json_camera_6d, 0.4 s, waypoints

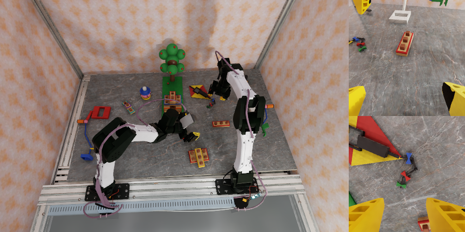R 234 -112 1073, -11 38 92, 94 33 -2, 51. L 101 54 993, 85 -2 53, 32 81 -48, 92. Camera 956, 0 -52 -85
{"right": {"position": [0.234, -0.112, 1.073], "rotation": [0.316, -0.861, 0.399, 0.942, 0.334, -0.025], "gripper": 0.051}, "left": {"position": [0.101, 0.054, 0.993], "rotation": [0.418, -0.583, -0.697, 0.325, 0.812, -0.484], "gripper": 0.092}}

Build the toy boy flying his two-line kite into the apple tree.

{"right": {"position": [0.210, -0.147, 1.095], "rotation": [-0.252, -0.924, 0.287, 0.946, -0.173, 0.274], "gripper": 0.050}, "left": {"position": [0.101, 0.054, 0.993], "rotation": [0.418, -0.582, -0.697, 0.325, 0.813, -0.484], "gripper": 0.093}}
